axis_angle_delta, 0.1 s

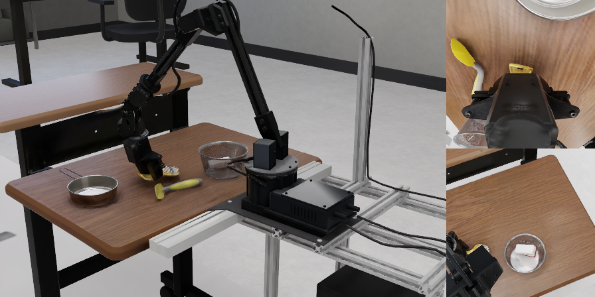R 295 37 24, -3 -26 -96, 100 1 -3, 24. Camera -619 798 524, 64 -69 -35, -73 -68 0

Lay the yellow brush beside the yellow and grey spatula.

position: 0.1 0.1 -0.7; rotation: 0.27 -0.03 0.96 1.3; gripper: 1.8
